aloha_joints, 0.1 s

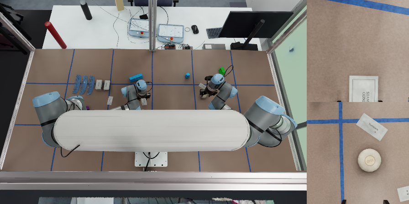R joints 51 -89 115 -83 123 51, 427 -459 140, 0 0 -100, -5 -100 0, 58. L joints -29 -133 -83 -96 -110 -79, 440 78 23, 1 0 -100, 14 -99 0, 58. Camera -160 4 1564, 35 -1 -94, -1 -100 1
[-0.512, -2.328, -1.440, -1.682, -1.914, -1.380, 0.66, 0.899, -1.560, 1.999, -1.457, 2.139, 0.889, 0.67]

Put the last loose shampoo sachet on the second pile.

[-0.503, -2.336, -1.427, -1.691, -1.910, -1.387, 0.66, 0.899, -1.560, 1.999, -1.457, 2.139, 0.889, 0.66]
